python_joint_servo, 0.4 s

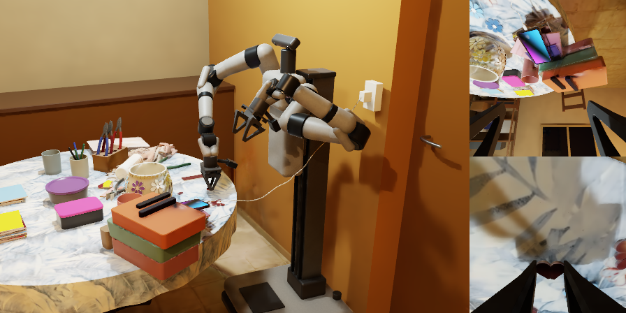R joints -64 35 -94 -106 -42 -12 -58, 305 -17 30, 1 2 -100, 3 100 2, 28. L joints 51 78 114 -139 18 -68 -87, 277 262 333, 59 1 -81, -3 100 -1, 89. Camera 797 1715 816, -31 -89 -34, -95 33 0
right.servo_j([-1.110, 0.604, -1.635, -1.844, -0.729, -0.204, -1.016])
right.gripper.move(0.028)
left.servo_j([0.889, 1.358, 1.993, -2.425, 0.320, -1.184, -1.516])
left.gripper.move(0.089)

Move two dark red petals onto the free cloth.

right.servo_j([-1.120, 0.669, -1.649, -1.821, -0.763, -0.271, -0.959])
right.gripper.move(0.024)
